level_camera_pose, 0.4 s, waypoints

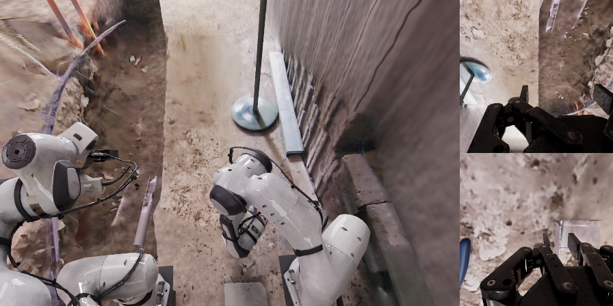R -9 1389 385, 1 100 0, -86 0 -51, 32. L -430 740 447, -3 88 48, -99 2 -10, 88. Camera 1419, -2 85 53, 100 3 0
R498847346501600500414500449032 L393685362497588548401502490088

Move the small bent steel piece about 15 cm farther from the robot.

R497849347500600500414500449000
